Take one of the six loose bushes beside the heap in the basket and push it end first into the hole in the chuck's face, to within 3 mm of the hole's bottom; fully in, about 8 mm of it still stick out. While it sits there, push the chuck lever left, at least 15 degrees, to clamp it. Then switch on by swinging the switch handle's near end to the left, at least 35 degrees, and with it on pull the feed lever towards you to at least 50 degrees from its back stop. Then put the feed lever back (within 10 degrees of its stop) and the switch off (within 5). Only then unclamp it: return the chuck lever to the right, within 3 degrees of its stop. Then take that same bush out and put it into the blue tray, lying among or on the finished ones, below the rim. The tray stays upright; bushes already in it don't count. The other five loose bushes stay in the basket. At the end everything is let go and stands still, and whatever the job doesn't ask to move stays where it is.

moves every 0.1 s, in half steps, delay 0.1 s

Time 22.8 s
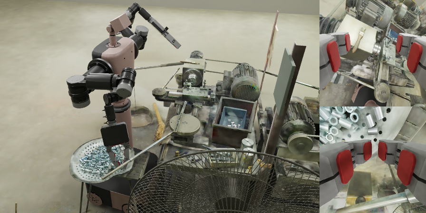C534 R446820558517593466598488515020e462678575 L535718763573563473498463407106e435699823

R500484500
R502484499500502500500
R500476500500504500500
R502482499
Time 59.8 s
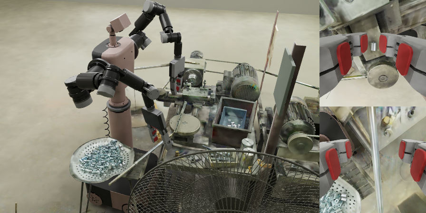C534 R505800585523597502565486425106e448662550 L530781704499600501444500417030e500647746

L500506500
L500506500
L498506501
hold
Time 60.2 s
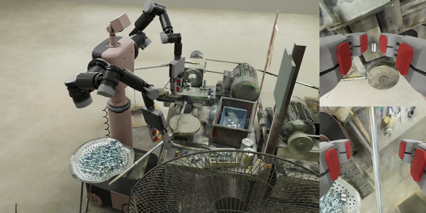C534 R505800585523597502565486425106e448662550 L530782704499600501444500417031e501647746

hold
hold
hold
hold
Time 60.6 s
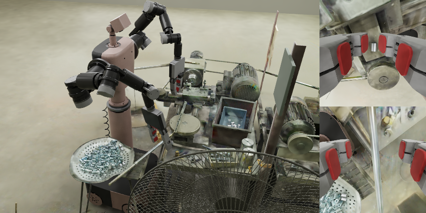C534 R505800585523597502565486425106e448662550 L529783704499600501444500417029e501647746

hold
hold
hold
hold
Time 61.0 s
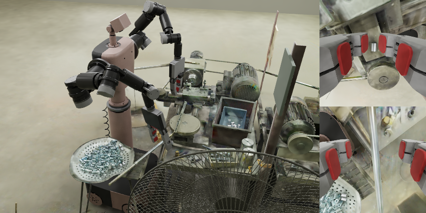C534 R505800585523597502565486425106e448662550 L529783704499600501444500417028e501647746

hold
hold
hold
L501502497
